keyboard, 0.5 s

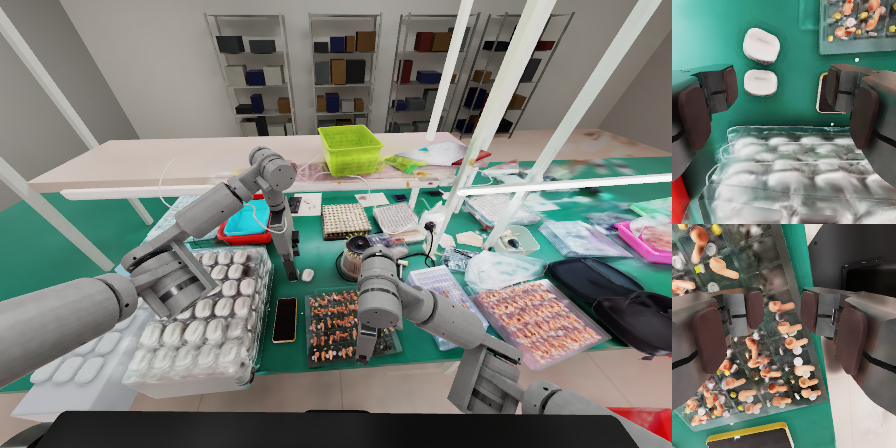R 80 778 276, 0 100 0, -20 0 -98, 46. L -164 682 542, 5 100 4, 6 4 -100, 102. Base. Camera 818, 0 65 76, 100 0 0

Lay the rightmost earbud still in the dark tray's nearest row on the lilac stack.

R> f20 s2 q1 x1 L> x1
